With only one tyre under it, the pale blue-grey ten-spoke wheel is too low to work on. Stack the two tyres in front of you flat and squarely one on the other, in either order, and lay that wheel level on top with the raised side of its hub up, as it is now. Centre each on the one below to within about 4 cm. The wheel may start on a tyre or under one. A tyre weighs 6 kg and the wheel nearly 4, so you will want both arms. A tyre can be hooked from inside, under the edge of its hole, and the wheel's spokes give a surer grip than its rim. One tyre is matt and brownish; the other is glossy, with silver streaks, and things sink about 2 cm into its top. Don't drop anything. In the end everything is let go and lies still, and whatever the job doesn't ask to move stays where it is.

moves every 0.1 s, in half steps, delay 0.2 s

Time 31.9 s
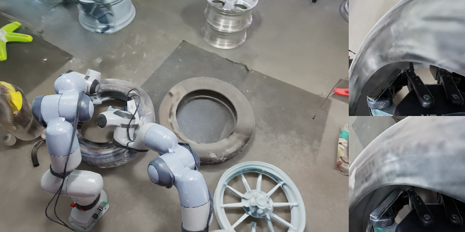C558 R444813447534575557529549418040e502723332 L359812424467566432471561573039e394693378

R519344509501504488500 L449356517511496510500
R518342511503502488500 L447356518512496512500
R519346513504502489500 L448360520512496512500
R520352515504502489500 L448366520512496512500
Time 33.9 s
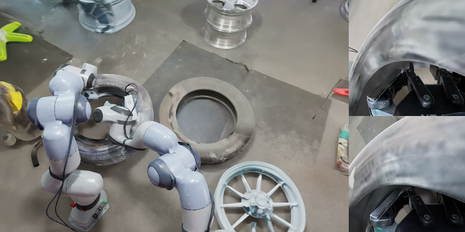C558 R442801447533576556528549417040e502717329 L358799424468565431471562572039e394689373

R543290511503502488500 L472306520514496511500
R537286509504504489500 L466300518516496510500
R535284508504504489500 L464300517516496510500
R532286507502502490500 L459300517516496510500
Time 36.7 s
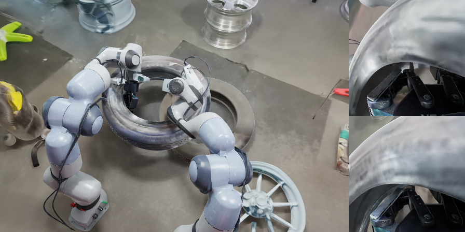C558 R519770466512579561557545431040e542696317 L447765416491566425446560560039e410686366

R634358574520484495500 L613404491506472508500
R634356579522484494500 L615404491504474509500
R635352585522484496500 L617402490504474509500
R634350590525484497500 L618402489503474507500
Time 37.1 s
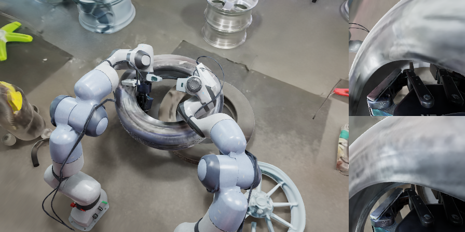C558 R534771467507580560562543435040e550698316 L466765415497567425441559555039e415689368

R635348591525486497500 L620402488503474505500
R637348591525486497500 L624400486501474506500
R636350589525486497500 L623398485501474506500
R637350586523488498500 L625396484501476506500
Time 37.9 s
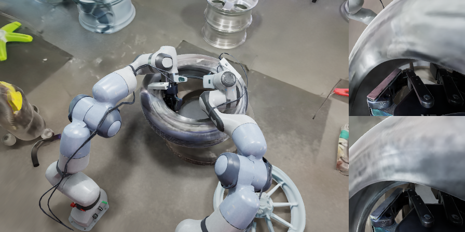C558 R562770476496580560573543447040e564709320 L504766413508568427431557546039e426698373

R602384567524496500500 L582420482497482504500
R589398562525498502500 L564428481495484503500
R570412556523500502500 L539438480495486503500
R557420551523502502500 L521442479493488503500
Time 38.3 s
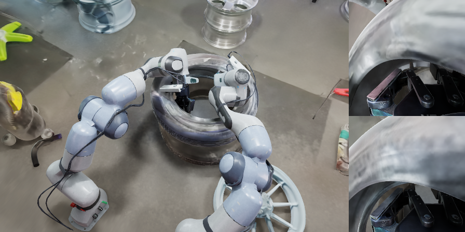C558 R572772480493580560576544451040e568717323 L518770413511569429429556543039e432704376

R549416548524502500500 L510438480493488503500
R544408548526504499500 L505432478495490503500
R544392548525504497500 L502420477494490501500
R545382545527504496500 L502410475496492500500
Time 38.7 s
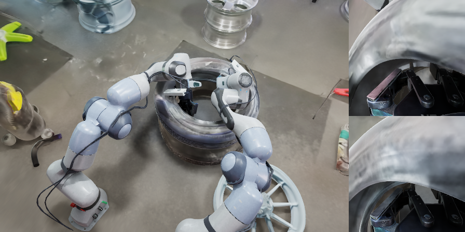C558 R574781480490580559575545452040e570721324 L521778414512569428428555541039e434707377

R545370545526504494500 L502400475496492500500
R545362545526506494500 L500392476496494500500
R546360542526506494500 L499390474496494500500
R546360542526506494500 L499390474496494500500
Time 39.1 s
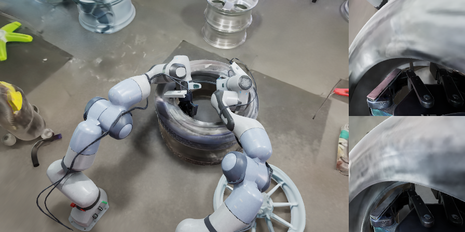C558 R573784480489580559575546452040e570723325 L521780414512569429427555541039e435708378

R546360542526506494500 L499390474496494500500
R546362542525506493500 L498390472496494500500
R546362542523506493500 L498390472496494500500
R546362542523506493500 L498390472496494500500
R548368542523506493500 L503396472496494500500
R552374540523506493500 L506400471496494500500
R558386539523506493500 L510412469496494500500
R562398537523506493500 L514424469496494500500
R560404538526506494500 L513430467496494500500
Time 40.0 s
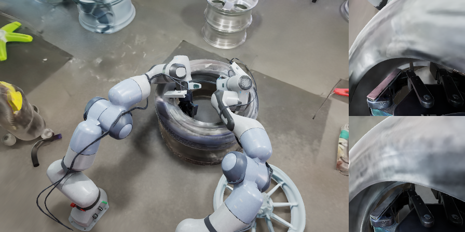C558 R574784480490580559575546452040e570723325 L521781414513569429427555541039e435709378

R556406540526506494500 L510432469494494501500
R552404540526504494500 L505430469493496499500
R550402541523504493500 L502426471493496499500
R546398542523506493500 L499428474493496499500
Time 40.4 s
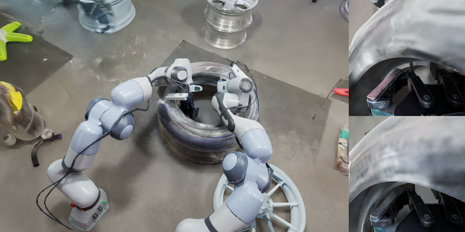C558 R576789480489580560575546452040e571725325 L523786413513569429427555540039e436710378

R546404542523506493500 L496436473494496501500
R546412542523506493500 L496446473494496501500
R546420542523506493500 L496454473494496501500
R545428541523506493500 L496462473494496501500
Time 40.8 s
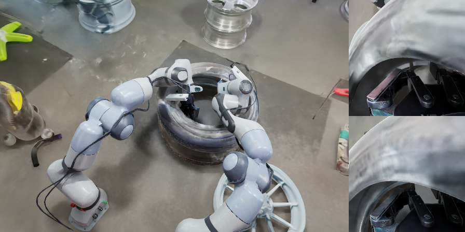C558 R576790480489579560575547452040e572725325 L524786413513570429427555540039e436710378

R545438541521506493500 L496470473493496499500
R543452535519506493500 L498480477493496499500
R541464532516506492500e501516506 L499488478495496498500
R533478524512508492500 L501496484496496497500
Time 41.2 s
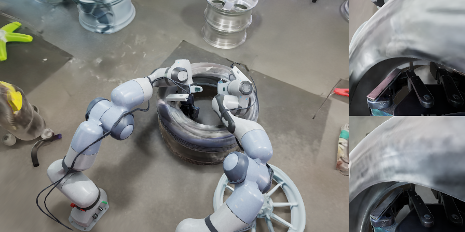C558 R576789480489578562575547453040e572725325 L524787413513570430427555540039e436710378

R528490518508510494500 L503504488496498495500
R515490508505510502500 L513504499500498491500
R501492497500510509500 L521502508505498487500
R481482482495508518500 L536492521510498480500
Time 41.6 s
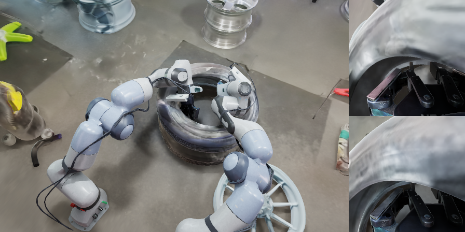C558 R576790481491577563576546454040e572725325 L524787414514570430427555540039e436710378

R463472469493506528500 L548482526513498476500
R447462458490504536500 L555472527514500474500
R438456452487504539500 L561466527513500472500
R446460459489504534500 L557470518511500475500
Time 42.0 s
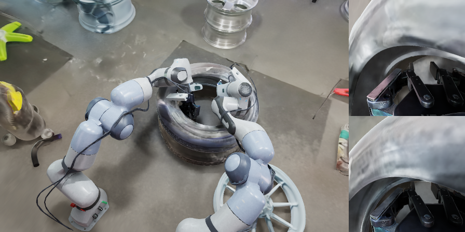C558 R573789478486578561573550453040e574723323 L528787420520574436431557545039e436709378

R453474467489504529500 L551476509506500480500
R470494479490504522500 L539484497501500484500
R484506490493506519500 L531490490497500488500
R492510497494508516500 L525494484496500491500
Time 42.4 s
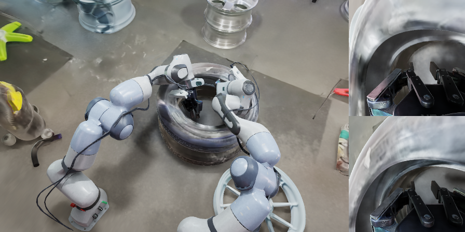C558 R566783473478578559569555453040e576719319 L532784425525577442435558549039e436709378

R496508502496508515500 L525496482494500492500
R497506504498508514500 L525496482494500492500
R498504505498508514500 L523496483494498492500
R498504505497506512500 L522498485494498492500
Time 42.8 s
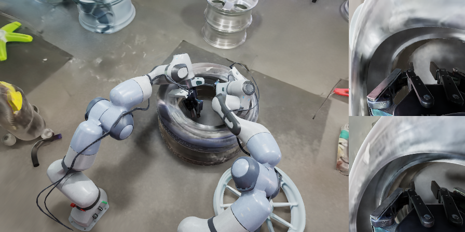C558 R565783472476578557567556452040e577719318 L533783425526577442437559550040e436709377

R498504505498504510500 L513500490496498495500
R499504507500502504500 L506504493
R500502509 L501506497
R500500509 L499504498
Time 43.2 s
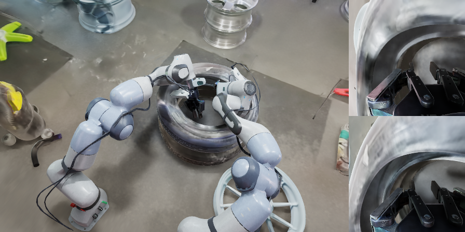C558 R565783471474578557564558449040e577719318 L535782423529575441438562549040e436709377

R500500509
R502498508
R502498508
R503498505
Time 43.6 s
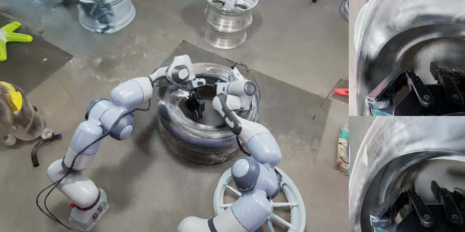C558 R565784471473578557563559449040e577719318 L536783423529575441438562548040e436709377

R502500504
hold
hold
hold
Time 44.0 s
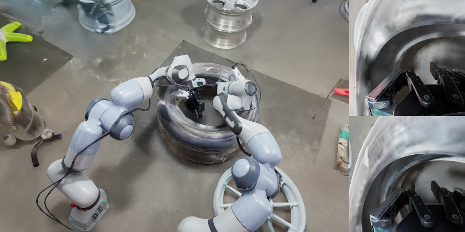C558 R565783472473577557563559449040e577720318 L536783423529575441438562548040e436709377

R499484503 L500482500
R499468503 L500468500
R500430504 L500428500
R501398502 L497392499
R501372497 L491360495498502501500
R502358490496502497500 L489346494
R504370461492508502520 L472352473504508500520
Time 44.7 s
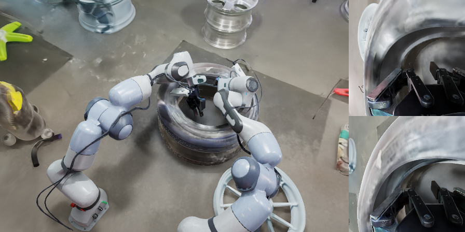C558 R565772474472576559563561451040e576718318 L536772423530575441440563550040e435707376

R504388434487514506520 L458366453510516498520
R516420387481522511519 L441390421516524492519
R527446346478528515507 L425406396524534489506
R539476310475532516500 L419432379528536489500
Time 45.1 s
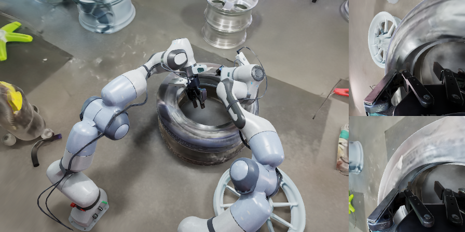C558 R565752471472576559559562448060e575710312 L534750419530575442447564555060e431700372

R546498287471534514500 L421450373531536490500
R551520278470534512500e454368321 L433470379533532491500
R551534278469534510500e430378327 L444486385532532492500
R555546282468534508500 L457498394532528492500
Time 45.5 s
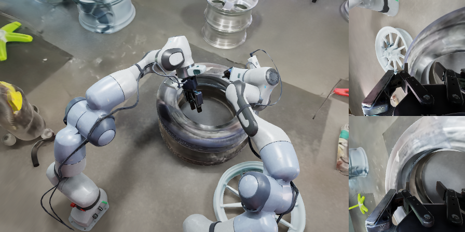C558 R571742449469576557544565438060e576697293 L527738402528579445465562571060e422687358

R559556287469534505500 L467504401530528493500
R562564292469532505500 L477510409530526493500
R565568298470532507500 L484512413530524493500
R566572306472532511500 L493516419529524491500
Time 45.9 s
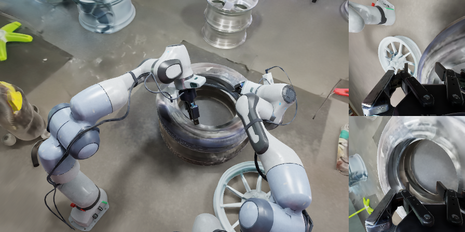C558 R579740420471579554531561427060e571685270 L525736385526583450481555581060e415679345

R562570312474532514500 L497520422527524492500
R557566319475532518500 L503524426527524492500
R553560321479530521500 L506526429527522492500
R553560321481530520500e497536365 L514530431527522492500
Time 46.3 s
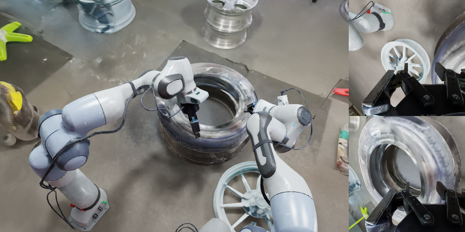C558 R590745394475584548519553417060e565683250 L528738371525586455495548588060e410676336

R552560319481530520500 L518532434527522492500
R549564321481528520500 L524536438525522493500
R546566324481528520500 L529540440524522491500
R548570328481530520500 L536546444524522491500
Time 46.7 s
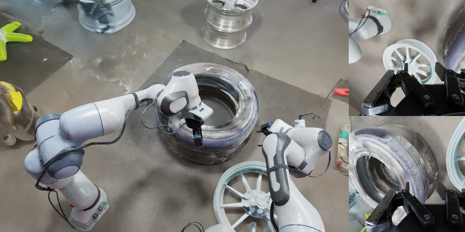C558 R600749372474585545505548412060e564686235 L532742360526588459506541591060e409675331

R549576331478532519500 L542550447524522491500
R551582335476532520500e467530429 L548558451524522491500
R553588339474532521500e475528441 L558564453524522491500
R553596345475534523500 L571576458524524489500
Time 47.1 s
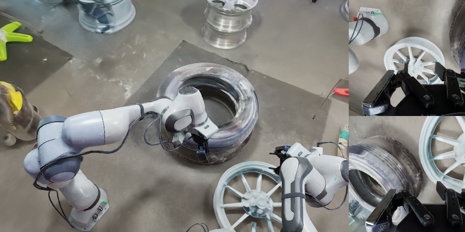C558 R611755346472586543489542410060e559691221 L538750349527590465518532593060e410675329

R553600349476534524500 L581584460522524490500
R555606353474536525500 L592598466522526490500
R559610356472536524500 L600606469522526490500
R561616366468538526500e517502508 L612618476521526488500
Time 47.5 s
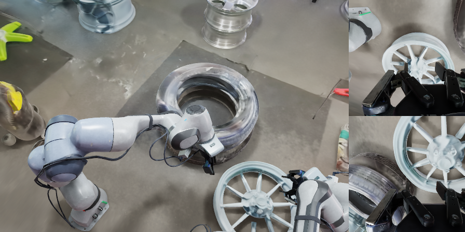C558 R622767321469586540470531410060e556695213 L548762340529591472530519593060e416677331

R562620374465540525500e531496523 L621624481519528489500
R558624393464538526500 L626626492517526490500
R554622413464536526500 L631626501515526489500
R541602437465528521500 L614604508513520490500
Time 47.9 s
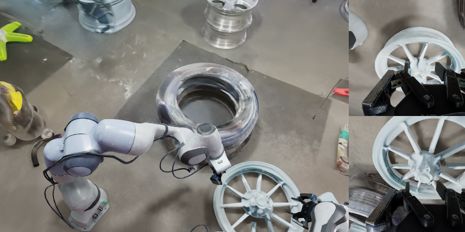C558 R632782303466585540451520415060e559698211 L561781335531592477542508590060e429683337

R531582453467522515500 L595580515512516492500
R517550466470514507500 L565544516509510496500
R506530471475510503500 L543514513508506498500
R500520471476506500500 L527494511508504498500
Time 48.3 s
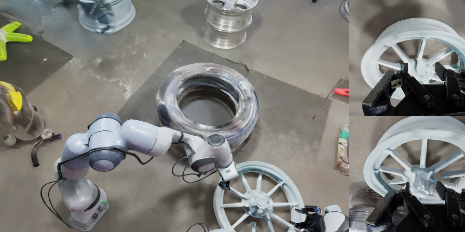C558 R638794298461584538440508420060e565700213 L573797335533592477550504587060e442692343

R495518471478504501500 L518488511508504498500
R494520474480504500500 L514492511508502498500
R493520475480504500500 L511494510507502501500
R493518477483502501500 L509496509507502501500
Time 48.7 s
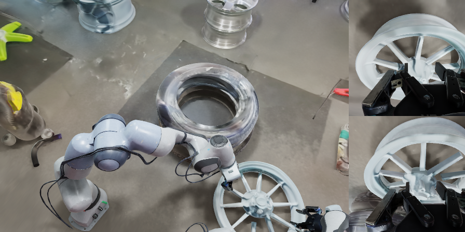C558 R639794297462585536439506421060e567699215 L576797335534592478551502586060e444694344

R492514482487502500500 L506498504
R492510488491500500500
R493506494
R495504498 L500504500
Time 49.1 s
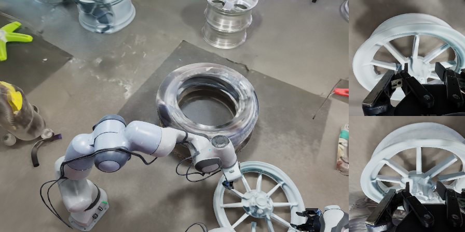C558 R638796295462587531438501422060e566697218 L577796336534592481552499585060e445694343

L500504500
hold
hold
R502500504
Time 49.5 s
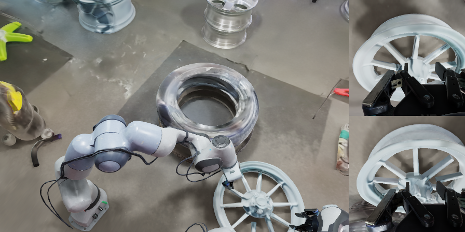C558 R637797294462588529438499421060e566695219 L577796336533592481551500586060e445694343

R503498505
R503498505
R503498505
R500498504
R500498504
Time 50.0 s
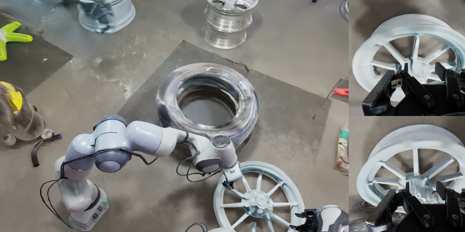C558 R638797294462588529438499421060e566695219 L577796337533592481551500586060e445695343

R500498504
R498498505
R498498505
R499498503
hold
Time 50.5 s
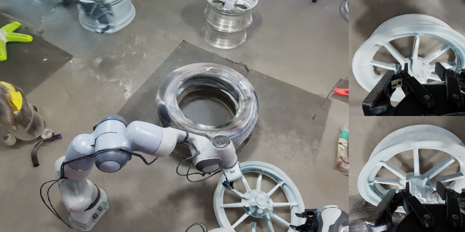C558 R638797294462588530438500422060e566696219 L577796337533592481551500586060e445695343

hold
hold
hold
hold
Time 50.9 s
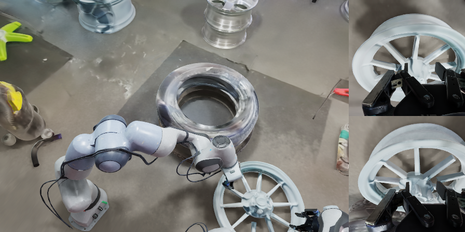C558 R638797294462587531438501422060e566696218 L577796336533592481551500586060e445695343

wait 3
R501512497 L500512500
R501526497 L500524500
R504554498 L504554498497498499500
R506580499 L507580497
R505576502 L509576496
R500582513 L515584493
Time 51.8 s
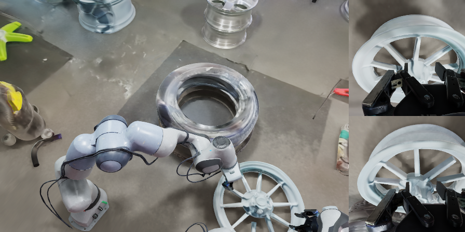C558 R638801293462587531438501422060e567697218 L577800336532593480551501586060e447697344

R494584520 L519586489
R495570518 L520568491
R486574522 L527570492
R479576525 L534572493
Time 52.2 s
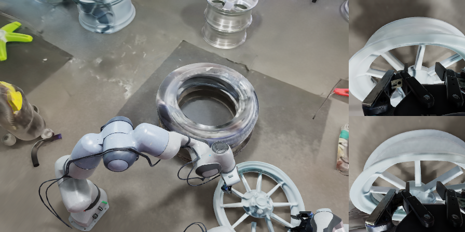C558 R637812295462587531438501421060e571701217 L578813334532592479551502586060e452702346

R479572525 L537568494503496496500
R476568524 L537564494503496496500
R485552520e527512516 L531550496
R492540515e523506516 L527534501
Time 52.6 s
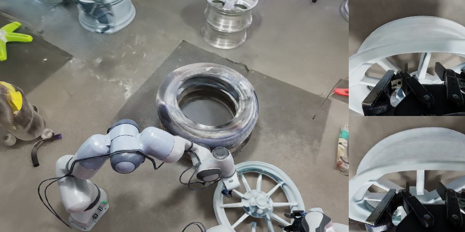C558 R633821298462587532439502421060e574703217 L580822332532592479551502586060e456708346

R499526507496502502460 L520518506503498496460
R502518504495502503460 L515508508503498496460
R503512501496502502460 L511504510503498496460
R503512501496502502460 L509502509503498496460
